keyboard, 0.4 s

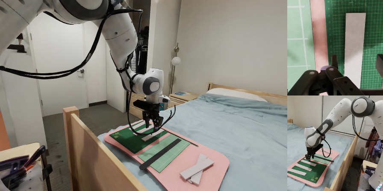R 69 375 669, 0 100 0, -71 0 70, 55. Camera 458, 2 26 97, 100 -7 0

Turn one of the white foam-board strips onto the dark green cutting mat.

> d5 f6 w6
